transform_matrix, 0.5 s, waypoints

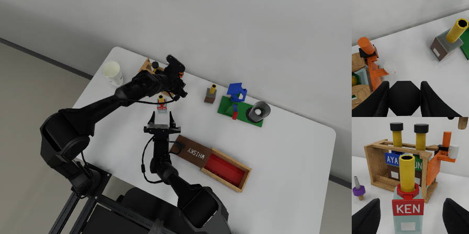R 345 150 111, 89 41 -17, 42 -91 -1, 61. L 468 130 194, 60 -22 -77, -34 -94 0, 27. Camera 109 -19 869, 31 14 -94, 42 -91 0
right matrix: 0.163 0.416 0.895 0.345 0.061 -0.909 0.412 0.150 0.985 -0.012 -0.174 0.111; gripper: 0.061
left matrix: 0.723 -0.343 0.600 0.468 -0.263 -0.939 -0.220 0.130 0.639 0.001 -0.769 0.194; gripper: 0.027

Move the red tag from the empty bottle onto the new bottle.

right matrix: 0.181 0.426 0.886 0.342 0.083 -0.905 0.418 0.153 0.980 -0.003 -0.199 0.100; gripper: 0.062
left gripper: 0.000
